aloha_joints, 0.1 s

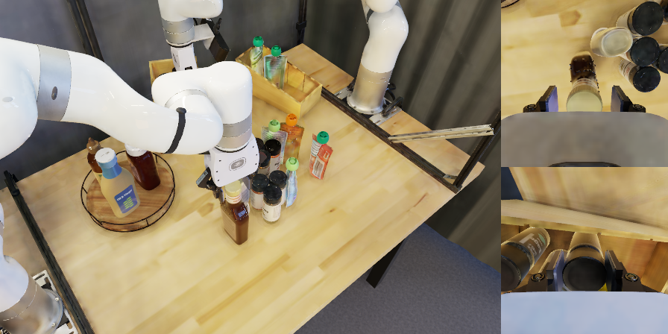R joints 140 -24 -173 77 -4 54 168, 306 -72 118, 0 0 -100, -95 30 0, 42. L joints -19 1 4 61 0 59 -93, -112 81 192, 1 0 -100, -17 -99 0, 60. Camera -526 371 890, 49 -40 -78, -63 -77 0
[-0.326, 0.021, 0.072, 1.066, -0.004, 1.029, -1.631, 0.67, 2.447, -0.414, -3.011, 1.346, -0.071, 0.943, 2.925, 0.48]

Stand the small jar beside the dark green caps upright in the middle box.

[-0.326, 0.021, 0.072, 1.066, -0.004, 1.029, -1.631, 0.23, 2.449, -0.410, -3.012, 1.337, -0.076, 0.932, 2.929, 0.72]
